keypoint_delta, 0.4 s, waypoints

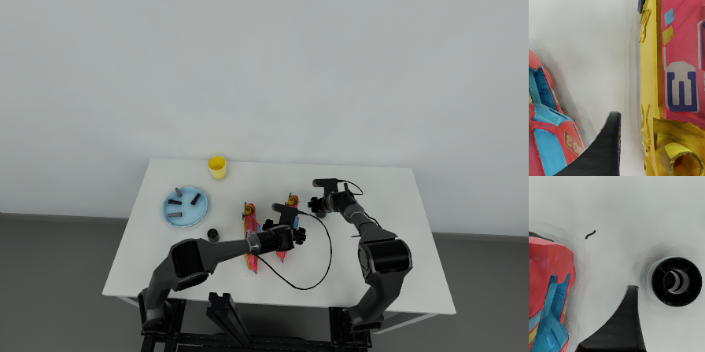R 220 936 517, -2 90 43, 100 0 4, 67. L 66 922 410, 9 87 49, 97 4 -26, 84. Camera 1023, -1 82 57, 100 1 0

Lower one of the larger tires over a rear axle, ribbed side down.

R500500500504500501495500501 L501475495508498499499502502
